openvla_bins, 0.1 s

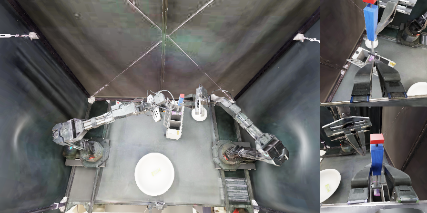R 123 -28 857, -96 -2 28, 15 -88 44, 22. L 39 8 863, 76 -2 64, 36 84 -40, 0. Camera 1135, 1 -44 -90

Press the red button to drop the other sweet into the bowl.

123 138 123 128 125 123 0 122 137 124 128 130 131 0
